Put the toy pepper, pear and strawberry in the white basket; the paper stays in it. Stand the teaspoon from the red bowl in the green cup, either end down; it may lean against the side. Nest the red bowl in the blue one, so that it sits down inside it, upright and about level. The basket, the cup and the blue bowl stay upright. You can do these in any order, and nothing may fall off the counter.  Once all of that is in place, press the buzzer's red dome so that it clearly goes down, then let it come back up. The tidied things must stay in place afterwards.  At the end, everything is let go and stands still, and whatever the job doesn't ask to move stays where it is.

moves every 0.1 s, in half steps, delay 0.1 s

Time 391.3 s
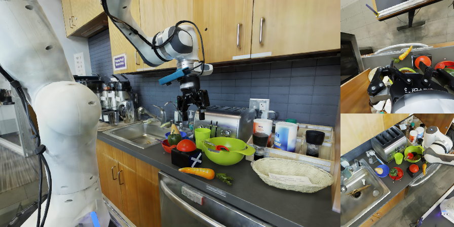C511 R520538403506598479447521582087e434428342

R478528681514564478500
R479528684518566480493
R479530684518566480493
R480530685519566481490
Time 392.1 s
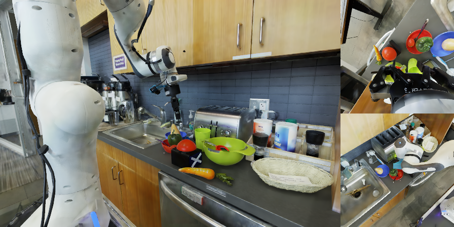C511 R508547457520597488515509598073e450432366

R484534691522564480500
R485534689522562480500
R485534689523562483500
R487532677520558484500
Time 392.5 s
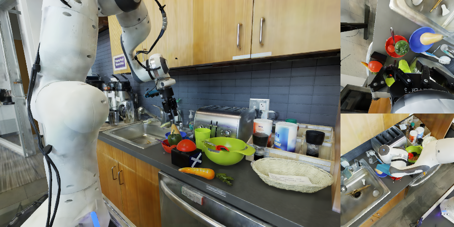C511 R503551484526596494544494589071e457439382

R492528664519556485500
R499524642516550486500
R500520627514546487500
R503516604511538488500
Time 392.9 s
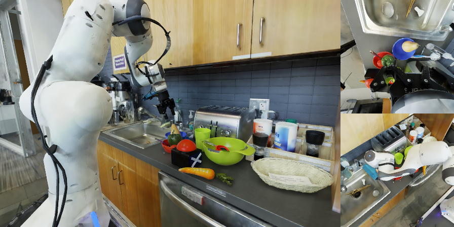C511 R500555503530595497562483576071e459448395

R505512589508532489500
R508508566506522492500
R510504549504518493500
R513500530501512494500
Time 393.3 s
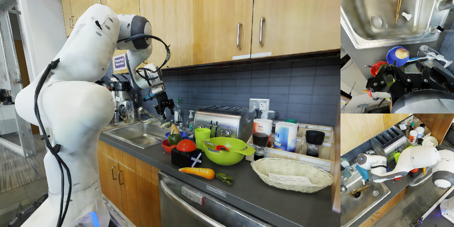C511 R498557516533595498572477565071e459456404

R514496516498508495500
R511496508498506495500
R509496505497504496500
R508496502497504496500
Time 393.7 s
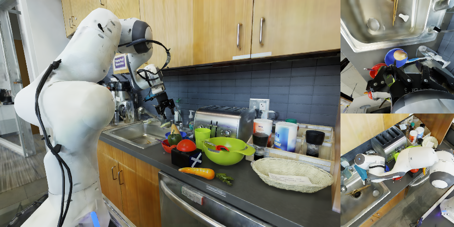C511 R499557517533594498573476564071e459458406

R508496502497504496500
R508496502
R505498503
hold
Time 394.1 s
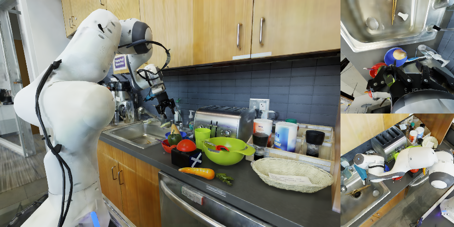C511 R499557518534594497574475563071e459459406

hold
hold
hold
hold
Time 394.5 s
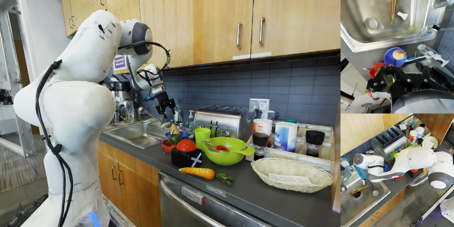C511 R500557518535594496574475563071e459460407

hold
R504520502494502503500
R509540505489504508500
R514562508484506512500
R514578512482506517500
R511582508481504519500
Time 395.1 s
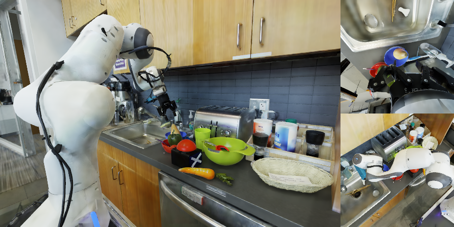C511 R502561517533594490576480561071e460464410

R511580506480504521500
R508572502481504519500
R506566501482504520500
R504552502490500515500
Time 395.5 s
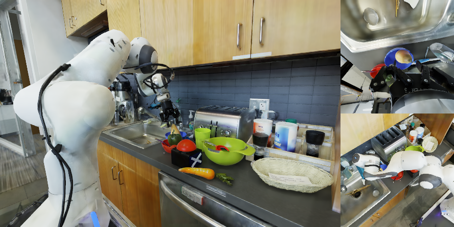C511 R504572514526594476580493560071e462476416

R502554505496500512500
R500500500500500500500
hold
R498500499
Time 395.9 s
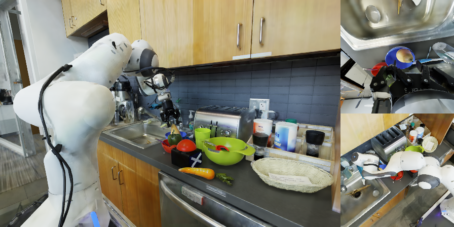C511 R504572514525593475580494560071e463478417

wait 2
R496504503509490505500
R497506505518480509500
R495510509518464514500
R495512502514452516500
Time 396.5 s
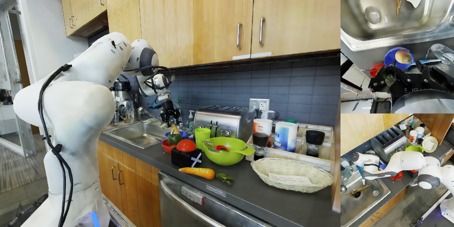C511 R505573515526594479578493563071e463477416

R491512495503446520500
R489512494494442520500
R489512494488446518500
R490516497484448517500
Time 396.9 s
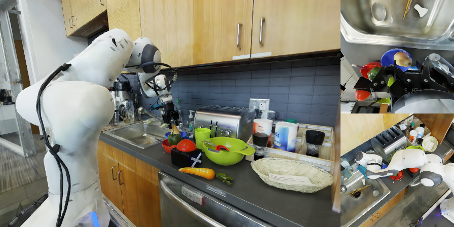C511 R505575516523596485561498579071e465475414

R492522494480458516500
R497526494477464517500
R501524498480472516500
R504522502483478516500
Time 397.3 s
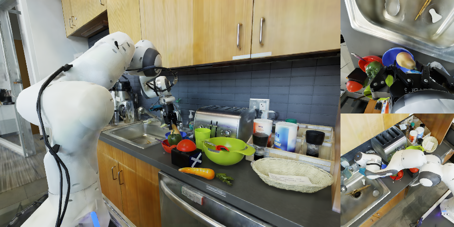C511 R504578514520596479545511589071e466478416

R502516508489486512500
R499508511495490509500
R496504512501492507500
R494500511501494507500
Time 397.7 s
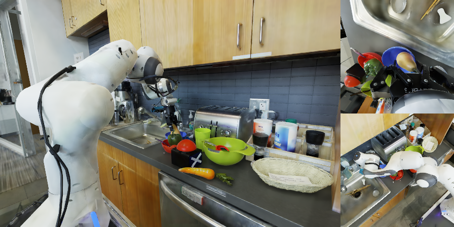C511 R505580513518595474540517590071e466484418

R494498506501494507460
R494498506501494507460
R495500504500496504460
R496502503500498504460
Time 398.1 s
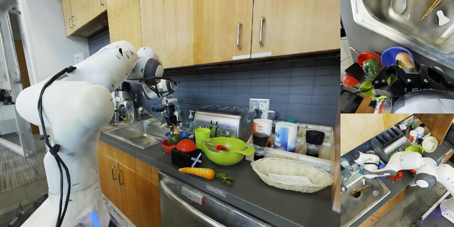C511 R505580514518595474537518591055e466485418

R497504501501500503460
R498504499501500503460
R498502499501502503460
hold
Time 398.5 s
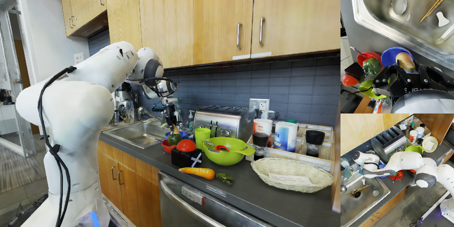C511 R505580515517595474536518591052e466486419

hold
hold
hold
hold
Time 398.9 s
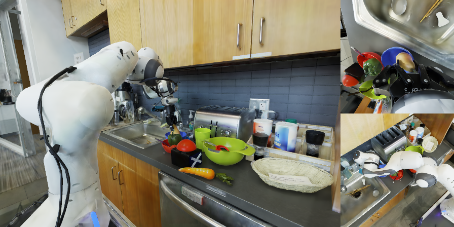C511 R505580515516595474537518591052e467485418

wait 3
R498482495508498498490
R500462491515496492490
R503426470527494487490
R506392442532496483490
R513366396533502481490
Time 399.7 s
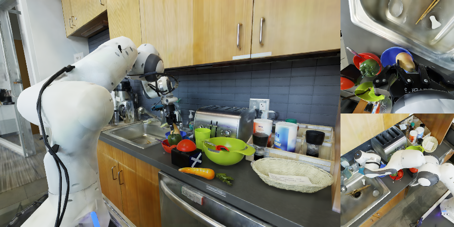C511 R505576518518597486535507593052e467475413

R518356353532506479490
R523380308525510484490
R519426270514512491490
R520478247504514500490
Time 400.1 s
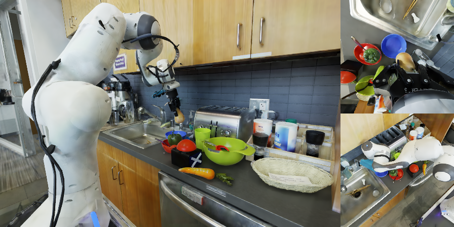C511 R513551511525597504538486591052e466454398

R524502252502516505490
R542488277505516507490
R556468298508516506490
R564456312509516505490
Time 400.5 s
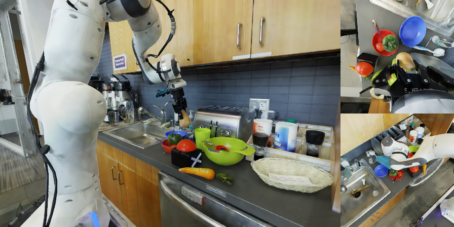C511 R520550480521598503547488587052e462439379

R567454320509516505490
R570458327509514505490
R575464331507514504490
R580472338508516502490
